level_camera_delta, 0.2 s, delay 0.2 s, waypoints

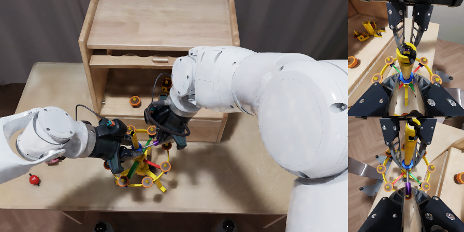R -40 658 323, -37 92 -12, -35 -2 94, 12. L -102 661 299, 61 76 22, 36 -1 -93, 27. Camera 861, 0 85 52, 100 0 0

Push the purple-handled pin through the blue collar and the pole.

R495500498500500500488 L502498500500501499473
